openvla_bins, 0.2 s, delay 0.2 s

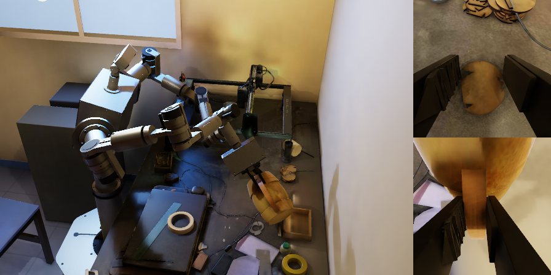R 202 170 1606, 53 83 20, 85 -53 -8, 19. L 240 150 1959, 63 56 54, 19 56 -81, 49. Camera 1265, 0 -83 -56

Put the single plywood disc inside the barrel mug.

128 128 128 128 128 128 0 128 128 128 128 128 128 166
